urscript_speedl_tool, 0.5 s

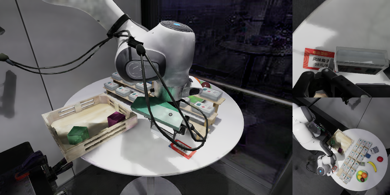R 53 375 429, -3 99 15, -84 -11 53, 76. Camera 453, -1 49 87, 100 1 0

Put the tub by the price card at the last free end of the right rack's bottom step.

speedl(in_tool([-0.061, -0.043, -0.012, -0.04, -0.81, 0.03]), a=5)
rq_move(144)
